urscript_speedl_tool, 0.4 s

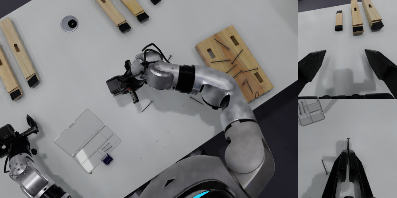R -76 734 154, -43 88 -20, -42 0 91, 2. L -392 741 55, -48 53 70, 85 10 51, 85. Camera 773, 0 98 18, 100 0 0

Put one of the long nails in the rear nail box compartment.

speedl(in_tool([-0.007, 0.004, 0.004, 0.00, 0.00, 0.01]), a=5) # right
rq_move(255) # right
speedl(in_tool([0.000, 0.000, 0.000, 0.00, 0.00, 0.00]), a=5) # left
rq_move(0) # left
